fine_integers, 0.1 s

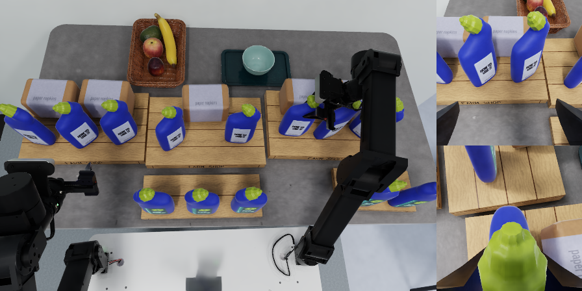R 392 -309 197, 8 52 -85, 99 -17 -1, 37. L 197 300 293, 78 -1 -62, -1 -100 -1, 87. Camera -7 8 932, 37 -7 -93, -4 -100 6
39207,-30927,19741,-20813,-17440,-5835,3742,19742,30029,29339,28284,-226,13658,8705

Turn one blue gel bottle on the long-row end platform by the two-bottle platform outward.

39103,-30849,19956,-21481,-16763,-6042,0,19734,30033,29362,28287,-230,13643,8770
